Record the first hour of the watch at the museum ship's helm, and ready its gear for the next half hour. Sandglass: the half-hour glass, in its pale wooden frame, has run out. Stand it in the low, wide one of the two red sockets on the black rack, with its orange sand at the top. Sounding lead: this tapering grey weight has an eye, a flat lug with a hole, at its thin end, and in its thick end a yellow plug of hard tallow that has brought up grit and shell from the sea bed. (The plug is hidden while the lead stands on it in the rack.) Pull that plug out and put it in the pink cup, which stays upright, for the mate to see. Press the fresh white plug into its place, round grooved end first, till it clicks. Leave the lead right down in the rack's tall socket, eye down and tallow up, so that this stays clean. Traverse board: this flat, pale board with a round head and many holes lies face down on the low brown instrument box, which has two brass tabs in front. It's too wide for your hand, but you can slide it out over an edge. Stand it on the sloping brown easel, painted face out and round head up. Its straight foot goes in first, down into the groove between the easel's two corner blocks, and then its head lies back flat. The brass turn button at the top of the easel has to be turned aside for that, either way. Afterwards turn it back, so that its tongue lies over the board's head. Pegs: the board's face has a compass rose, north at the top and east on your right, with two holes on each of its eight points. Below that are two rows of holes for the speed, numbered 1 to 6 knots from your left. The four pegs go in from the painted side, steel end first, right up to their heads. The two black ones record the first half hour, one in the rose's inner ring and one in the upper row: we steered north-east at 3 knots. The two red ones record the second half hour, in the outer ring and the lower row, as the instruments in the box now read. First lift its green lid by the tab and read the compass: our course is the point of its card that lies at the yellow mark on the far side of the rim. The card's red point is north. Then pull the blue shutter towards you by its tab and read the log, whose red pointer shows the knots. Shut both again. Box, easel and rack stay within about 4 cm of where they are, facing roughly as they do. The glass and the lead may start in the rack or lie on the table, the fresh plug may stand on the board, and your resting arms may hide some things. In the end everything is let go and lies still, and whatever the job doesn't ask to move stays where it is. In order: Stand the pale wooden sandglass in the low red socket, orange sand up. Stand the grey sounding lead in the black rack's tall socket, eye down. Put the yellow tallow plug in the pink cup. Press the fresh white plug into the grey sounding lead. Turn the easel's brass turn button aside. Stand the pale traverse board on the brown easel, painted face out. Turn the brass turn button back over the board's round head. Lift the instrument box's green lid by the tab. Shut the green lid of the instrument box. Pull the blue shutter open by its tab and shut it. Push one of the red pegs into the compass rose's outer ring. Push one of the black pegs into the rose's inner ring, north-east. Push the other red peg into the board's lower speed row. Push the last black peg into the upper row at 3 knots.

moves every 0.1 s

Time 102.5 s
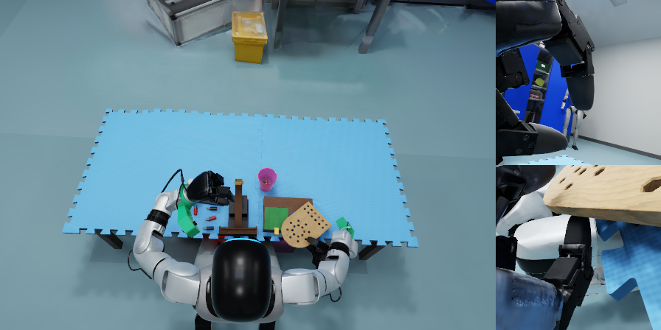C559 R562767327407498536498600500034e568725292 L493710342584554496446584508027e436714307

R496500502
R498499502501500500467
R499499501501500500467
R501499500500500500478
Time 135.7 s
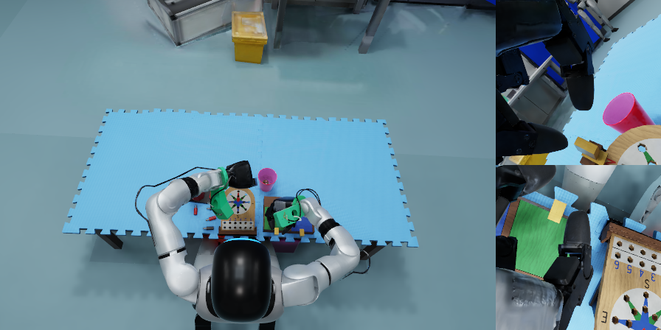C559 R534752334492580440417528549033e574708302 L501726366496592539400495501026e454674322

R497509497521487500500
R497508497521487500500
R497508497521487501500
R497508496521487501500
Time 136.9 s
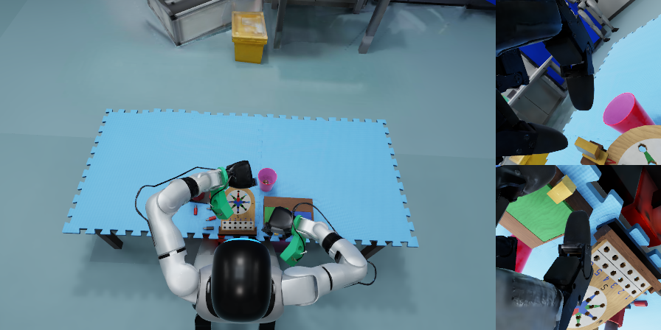C559 R534761332505599510401504516033e577710294 L501726366496592539400495501026e454674322

R500509500515490501500
R500508502510493500500e498509496
R499508502506496501500e497509498
R499508503505497501500
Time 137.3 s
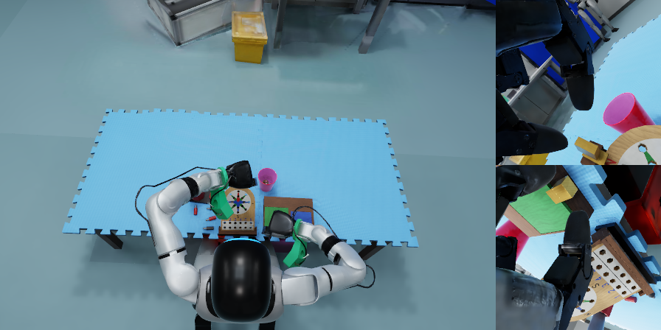C559 R534764333504597524400503508033e577711293 L501726366496592539400495501026e454674322

R500508503504497501500
R499507501503497501500
R498506499
R498503497
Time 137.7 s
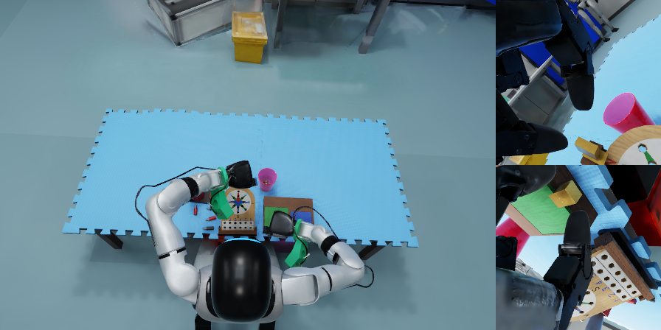C559 R535765335504596528400503506033e576712293 L501726366496592539400495501026e454674322

R497502497
R497501497
R498502497
R498501497
R498501498
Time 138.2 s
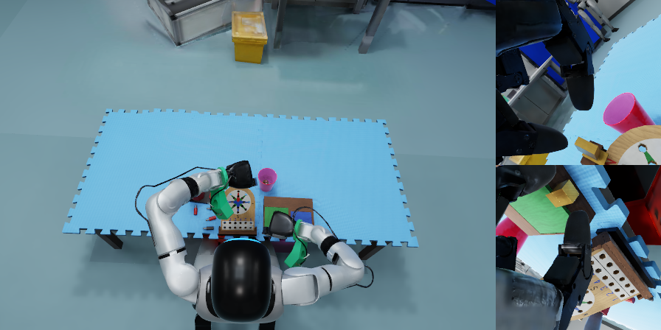C559 R534765334503596528400502505033e576713293 L501726366496592539400495501026e454674322

R499501499
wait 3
R499503502
R500505504
R500506505
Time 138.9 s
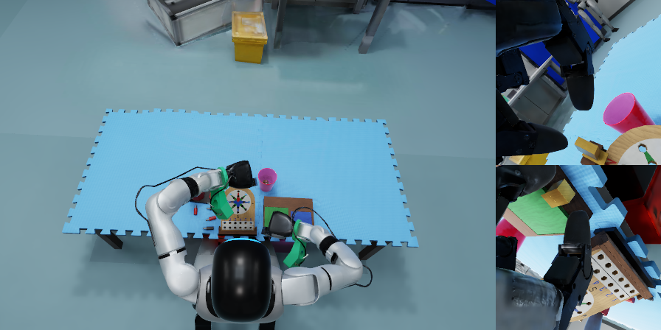C559 R534767335502596527400501506033e575714294 L501726366496592539400495501026e454674322

R501506506
R501505505
R501505505500500500500
R501503503
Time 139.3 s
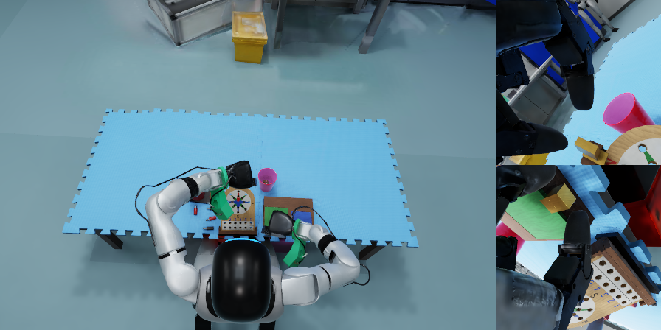C559 R534769336502596527400501506033e574715295 L501726366496592539400495501026e454674322

R501501502
R501499501500499499477
R501499501500499499477
R501499502500500499483
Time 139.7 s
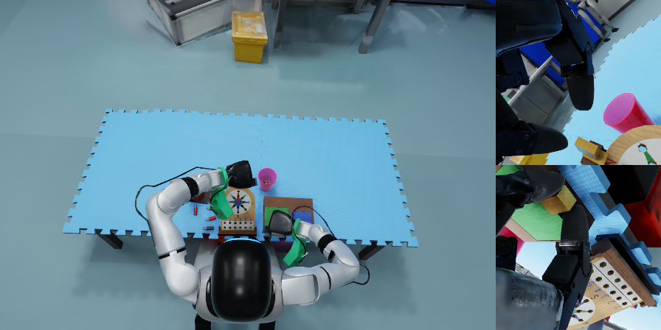C559 R534769336502596527400501506016e574715295 L501726366496592539400495501026e454674322

R500499501500500500494
hold
hold
hold
R499499501500500500505
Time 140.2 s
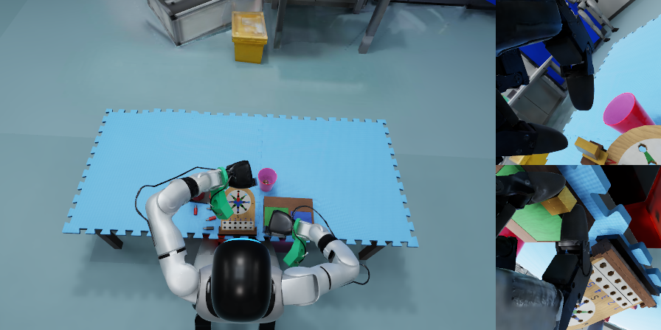C559 R534769336503596526400501506015e574715296 L501726366496592539400495501026e454674322

hold
hold
hold
R500491501
R500482501499500500500
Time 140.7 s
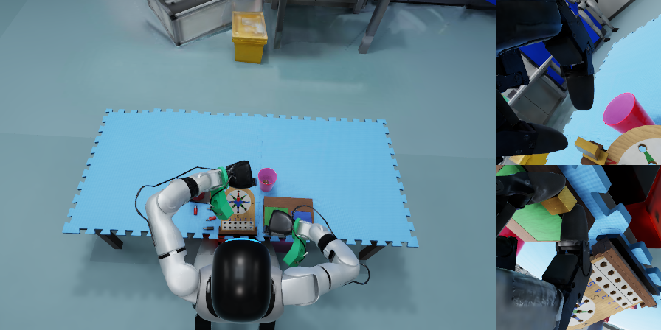C559 R534768336503597526400502506015e574715296 L501726366496592539400495501026e454674322

R499473504498500501500
R500470506497500501500
R500470509497500501500
R500471512498501501500
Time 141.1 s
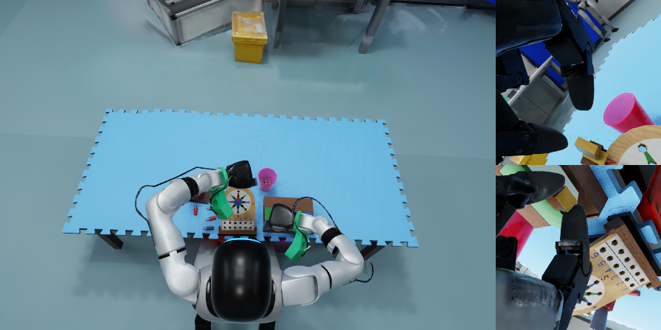C559 R534760337503598522400502505015e576710297 L501726366496592539400495501026e454674322

R500474514498501501500
R500476515
R501479516499501502500
R501481517499502502500
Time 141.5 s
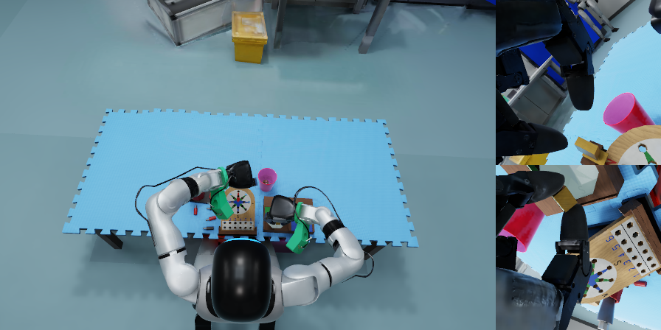C559 R534752342503598519400502503015e575707301 L501726366496592539400495501026e454674322

R501483517
R501485517499502501500
R501487516
R501489516499502501500
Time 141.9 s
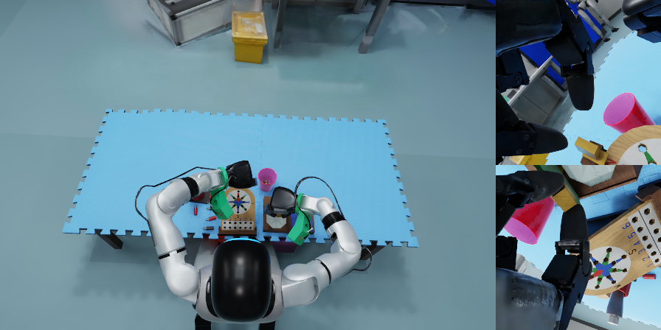C559 R534747346502599517400502503015e573705305 L501726366496592539400495501026e454674322

R501491515
R501493514499502501500
R501495510
R501497509
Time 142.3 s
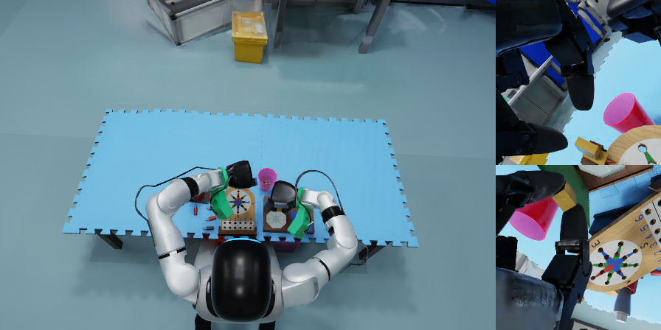C559 R535745350502599516400501504015e571704308 L501726366496592539400495501026e454674322

R501497509499502500500
R501497509
R501497509
R501497509499501501500
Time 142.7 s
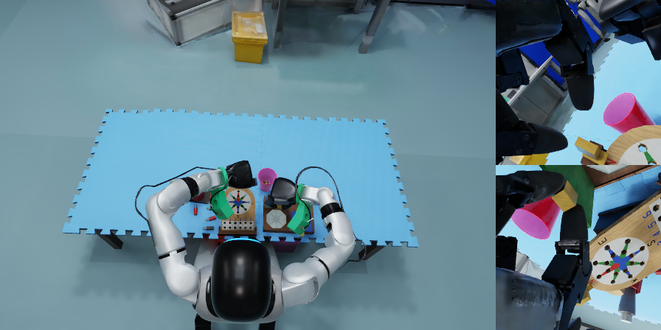C559 R535744353502599515400502505015e569703310 L501726366496592539400495501026e454674322

R501498509
R501499506
R501500503
hold
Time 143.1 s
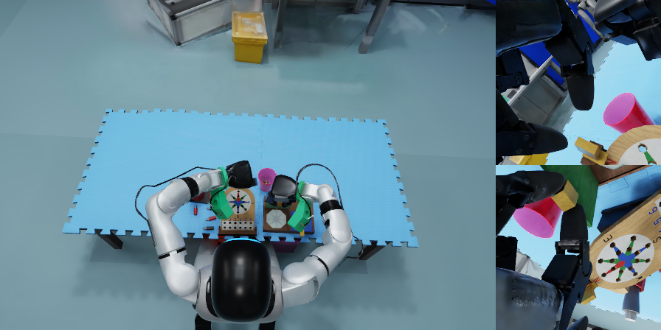C559 R535743354501599514400501505015e568702312 L501726366496592539400495501026e454674322

hold
R501500501500501499515
R501500501500501499515
R500500501500501499510
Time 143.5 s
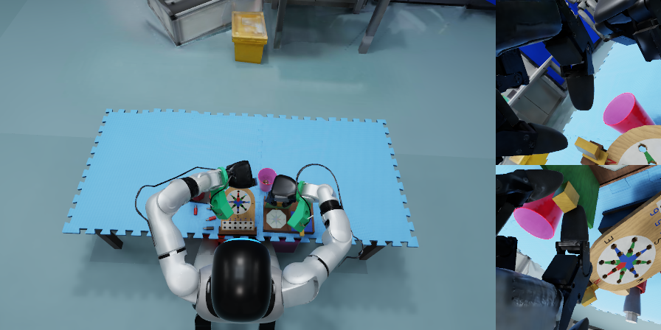C559 R535743354502599514400501505017e568702312 L501726366496592539400495501026e454674322

R500500500500500500508
R500499500500500501506
R500499500500500501506
R501500500500500500505
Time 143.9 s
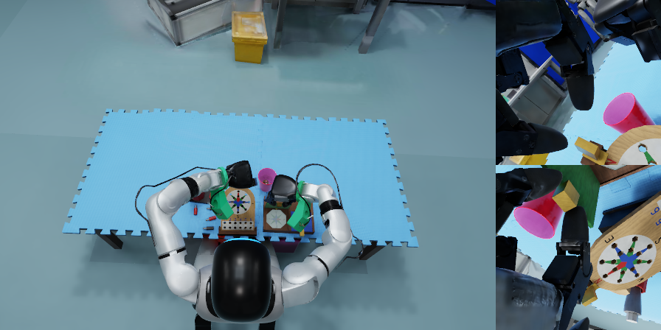C559 R535743354502599514400501506020e567702312 L501726366496592539400495501026e454674322

R501501509500500500505
R501502517500500500505
R504511514500500498505
R506520504499501498505
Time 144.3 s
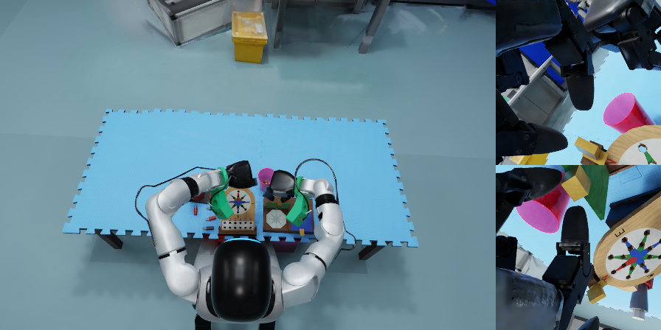C559 R534744359500599515400499505020e563702316 L501726366496592539400495501026e454674322

R507518494500501498505
R504512490501500498505
R502506487502500498505
R497502487503500500505
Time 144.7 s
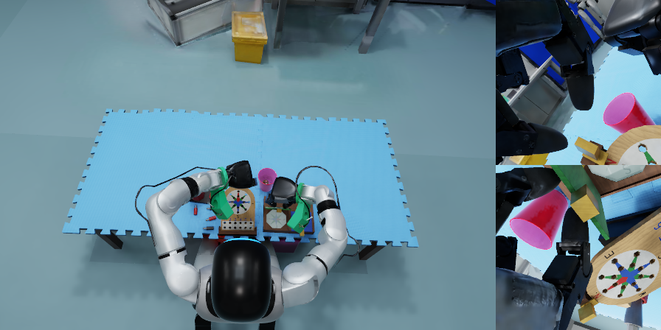C559 R536749356503599515400502506020e565704313 L501726366496592539400495501026e454674322

R497504486503500500500
R497506485504499501500
R497510484504499501500
R498513482505500500500
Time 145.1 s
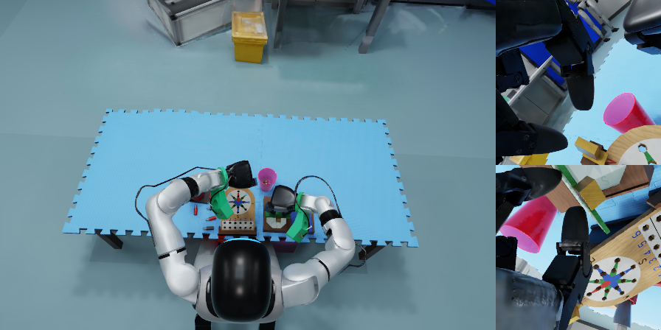C559 R535753349502598517400501506020e571707306 L501726366496592539400495501026e454674322

R499517484506500499500
R500518486506500499500
R499516491506499499500
R501514494505500499500
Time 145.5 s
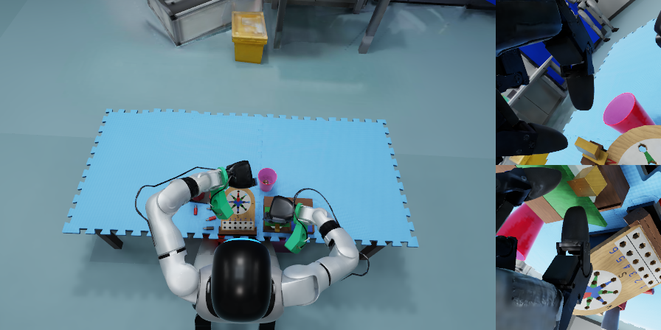C559 R534759344502597522400501506020e573710301 L501726366496592539400495501026e454674322

R501513496504500499500
R501513496
R501512496
R501511495501499499500
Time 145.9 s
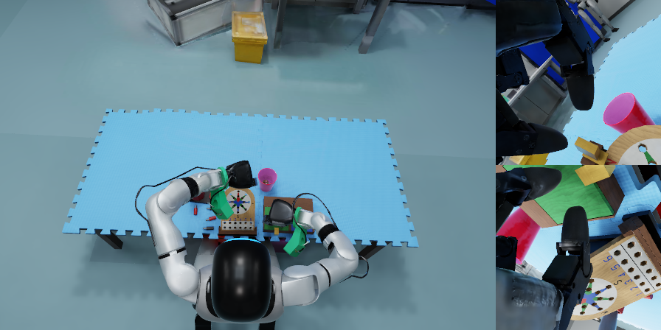C559 R534762343502597525400501506020e573712300 L501726366496592539400495501027e454674322

R502510496
R501510497502499499500
R501511497
R501510497
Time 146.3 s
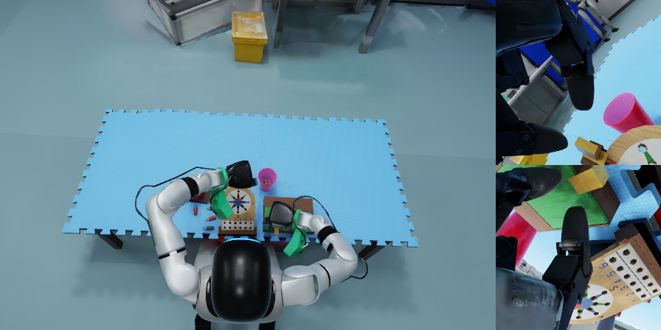C559 R534764342502596527400501506020e573713300 L501726366496592539400495501027e454674322

R501506497
R501504497
R502503497
R501503497
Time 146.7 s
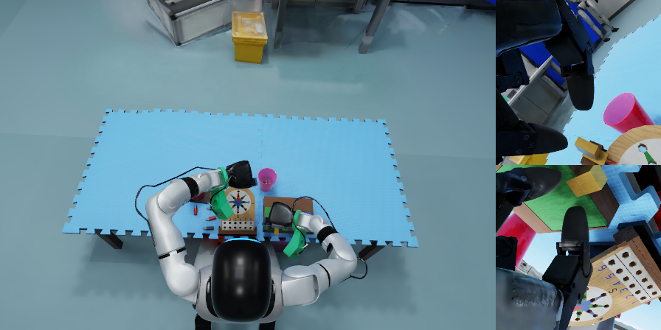C559 R534765342502596527400501506020e573714300 L501726366496592539400495501027e454674322

R501503497
R501502498
hold
hold
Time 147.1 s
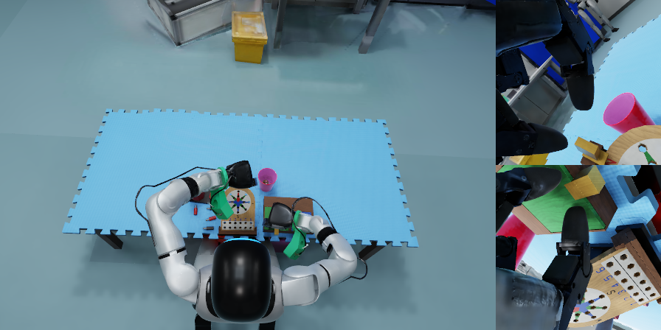C559 R534765342503596527400501506021e573713299 L501726366496592539400495501027e454674322

hold
R501491499
R502481498
R513477492499500501508
R522476489500500503508
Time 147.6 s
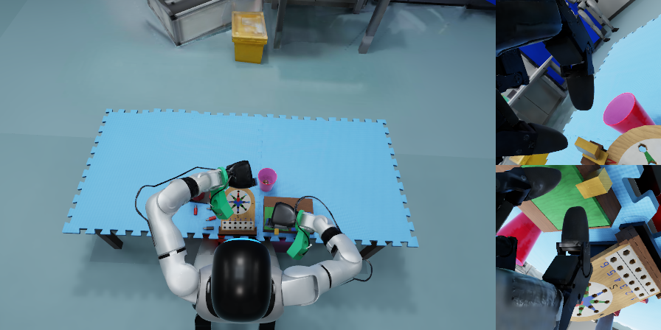C559 R538761340504596526400503505022e575710297 L501726366496592539400495501027e454674322

R520484490500500502507
R520490488500499503514
R524495486500499502513
R533497483501500501511
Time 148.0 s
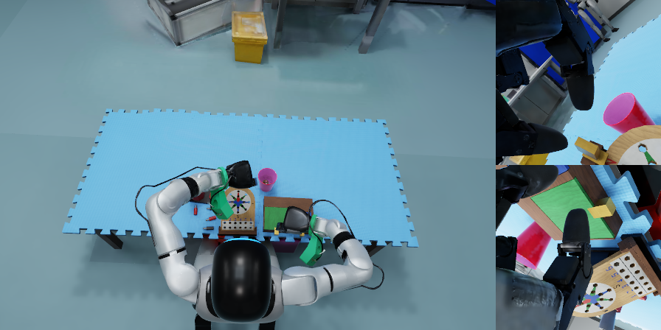C559 R547758334503597526400501505028e579705292 L501726366496592539400495501027e454674322

R520498490501500500509
R516504494501500500508
R513510496501500500507
R518514495501501500506
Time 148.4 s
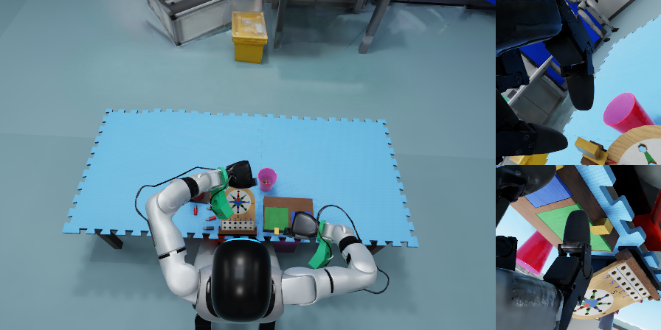C559 R552760331502596526400501504031e581704289 L501726366496592539400495501027e454674322

R516513495500501499506
R511508497500501499505
R507508501500501499505
R505508504500501500505
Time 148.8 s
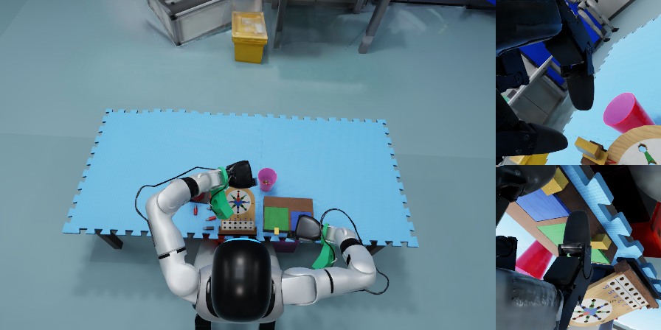C559 R555763330502596527400501505032e580705289 L501726366496592539400495501027e454674322

R505509505500501500505
R506508505500501499505
R506508504500501499505
R506508504500501499505
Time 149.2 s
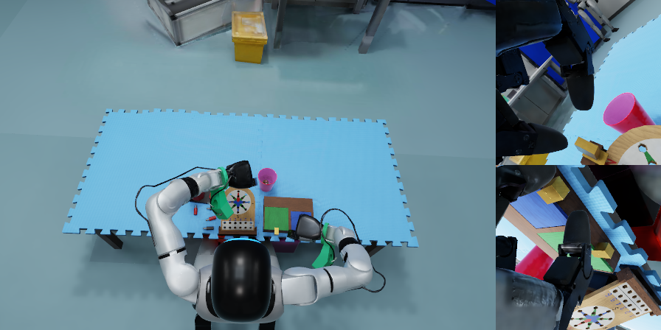C559 R556766332502596527400501505032e579707291 L501726366496592539400495501027e454674322

R505506503500501499505
R503503502500501499505
R502501501500500499505
R502500501500500500505
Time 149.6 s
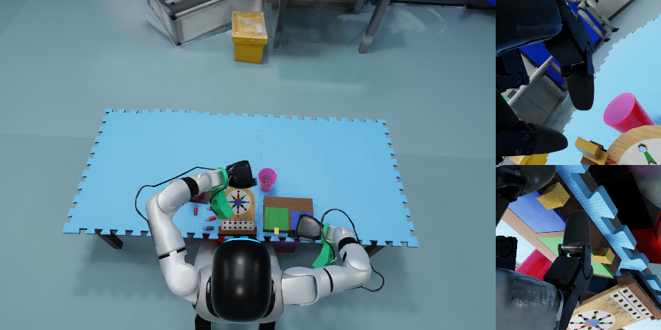C559 R557767332502596527400501505032e579708291 L501726366496592539400495501027e454674322

R502501501500500500505
R502501501500501500505
R501500501500501499505
R501500500500500500505
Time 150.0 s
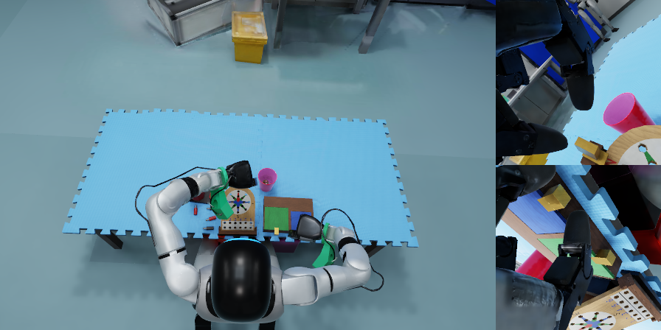C559 R557767332503596527400501506032e579708292 L501726366496592539400495501027e454674322

R500499500500500500505
R500499500500500500505
R500500500500500500505
R500500500500500500505
R501501503500500500505
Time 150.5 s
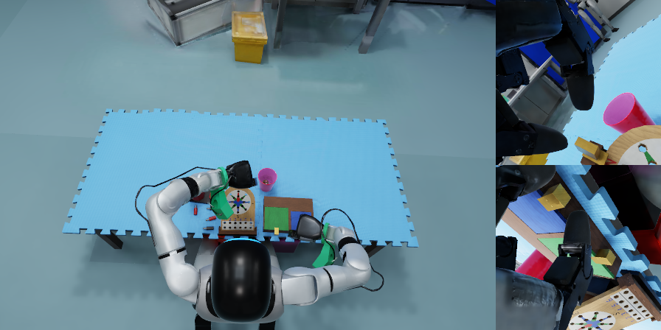C559 R557767332503596527400501505032e579708292 L501726366496592539400495501027e454674322

R501503506500501500505
R501504507499500500505
R500505505
R501505504
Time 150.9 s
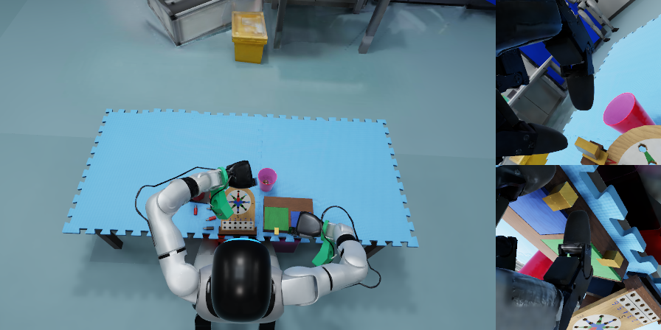C559 R557768335502596527400501506032e577709294 L501726366496592539400495501027e454674322

R501505503
R500504502
R500502501
R500501501501500499472
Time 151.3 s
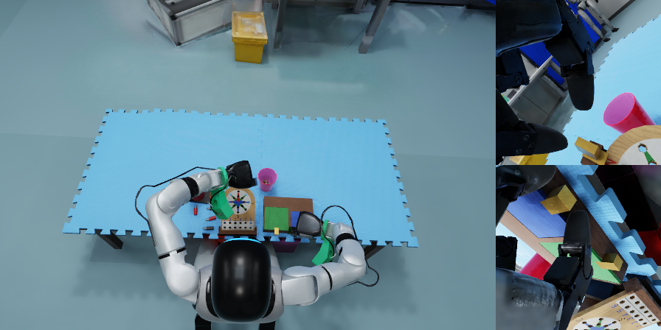C559 R557769335502597526400501506030e577710295 L501726366496592539400495501027e454674322

R500501501501500499472
R500501502501500500479
R500500501500500500493
R500500500500500500495
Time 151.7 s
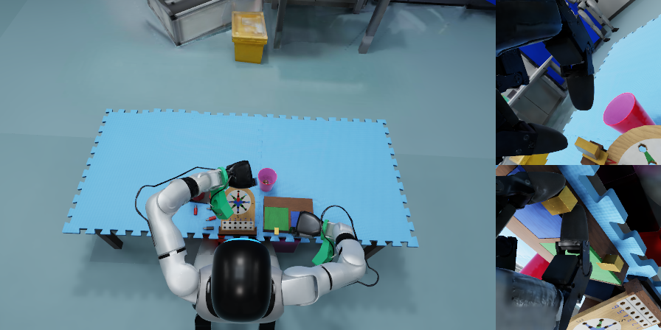C559 R557769336502596526400501506014e577710295 L501726366496592539400495501027e454674322

R499500500500500500495
R499500501500500500495
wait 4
R500500495
R500500490
R499500486
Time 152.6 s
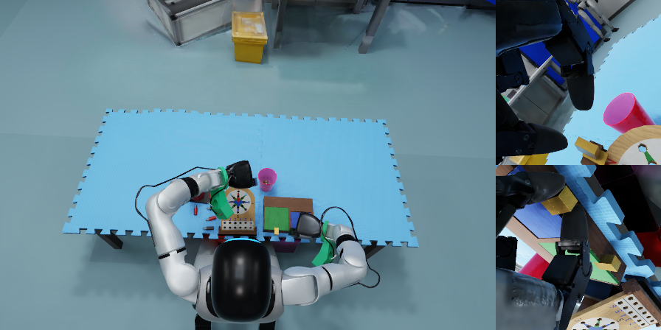C559 R557769335503596527400501506014e577710294 L501726366496592539400495501027e454674322

R499500484
R499500483
R499500483
R499500483
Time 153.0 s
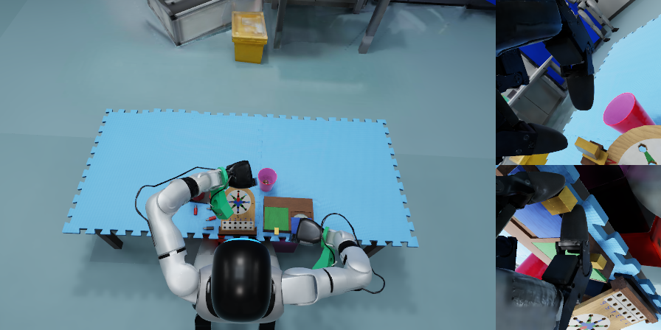C559 R557769329503596527400501506014e579708289 L501726366496592539400495501027e454674322

R499501483
R499501483
R499501483
R499501483
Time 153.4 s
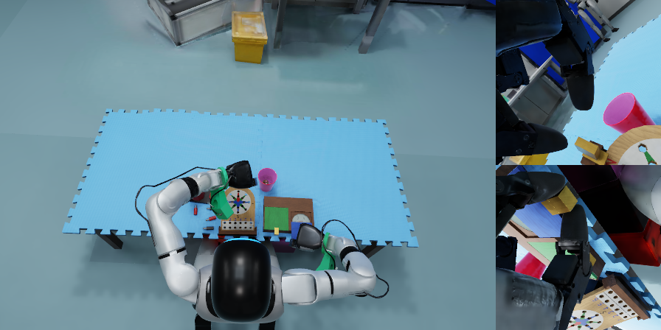C559 R557769324503596528400501506014e581707286 L501726366496592539400495501027e454674322

R500500485
R499500486
R499500487
R499500487
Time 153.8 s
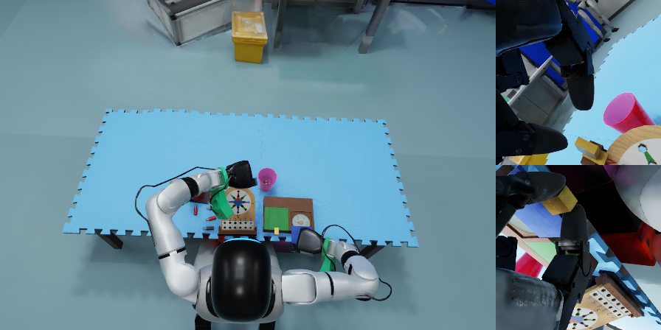C559 R557769321503596528400502506014e581705284 L501726366496592539400495501027e454674322

R500500488
R499500489
R500500492
R500500494
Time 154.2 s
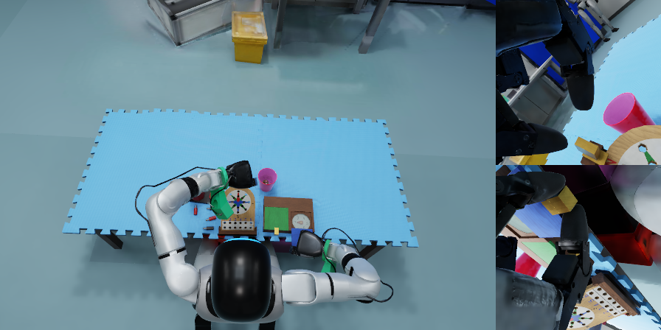C559 R557769319503596528400502506014e582704282 L501726366496592539400495501027e454674322

R499500495
R500500495
R500500495
R500500497
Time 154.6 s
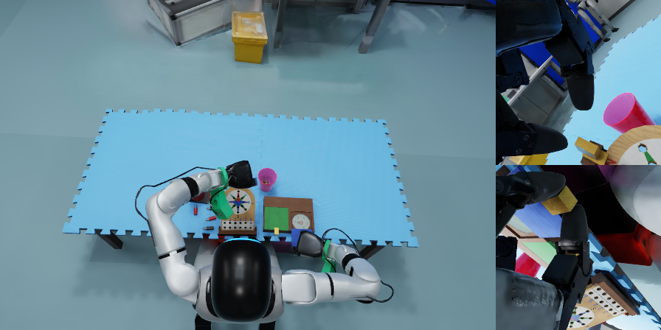C559 R557769318503596528400501506014e582704282 L501726366496592539400495501027e454674322

R500500497
R500500498
hold
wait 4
R500500506
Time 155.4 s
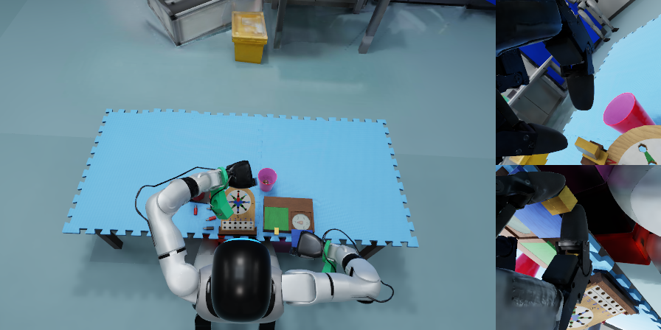C559 R557769318502596527400501506014e582704282 L501726366496592539400495501027e454674322

R500500512
R500500517
R500501518
R501500518
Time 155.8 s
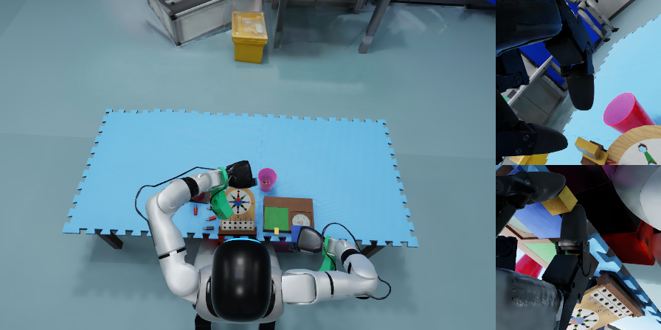C559 R557769322502597526400501506014e581706285 L501726366496592539400495501027e454674322

R501500518
R500500518
R501500519
R501500519
